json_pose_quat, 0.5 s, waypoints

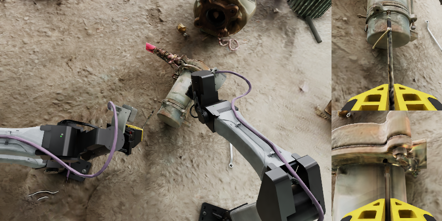R 408 -78 125, 76 9 -65, -16 -94 -31, 5. L 164 74 146, 63 -49 -60, -21 -85 47, 5. Camera 0 -13 747, 40 4 -91, 30 -95 9
{"right": {"position": [0.408, -0.078, 0.125], "rotation": [0.111, -0.897, 0.141, -0.404], "gripper": 0.005}, "left": {"position": [0.164, 0.074, 0.146], "rotation": [0.270, 0.894, -0.012, 0.356], "gripper": 0.005}}

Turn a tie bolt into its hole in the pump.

{"right": {"position": [0.419, -0.080, 0.127], "rotation": [0.113, -0.897, 0.141, -0.403], "gripper": 0.001}, "left": {"gripper": 0.000}}
